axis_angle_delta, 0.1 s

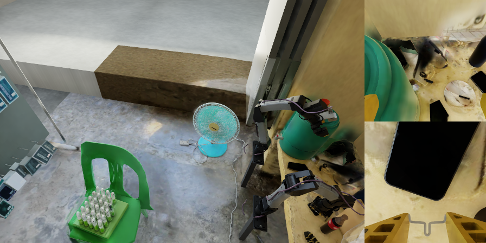R 317 -170 55, 7 10 -99, 79 -62 -1, 35. L 272 178 404, 83 1 -56, 0 -100 -2, 94. Camera -363 -806 1328, -15 67 -73, 98 22 0

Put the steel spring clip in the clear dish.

right position: 0.3 2.3 0.5; rotation: 0.41 -0.40 -0.82 0.7; gripper: 0.0
left position: 0.0 0.0 0.0
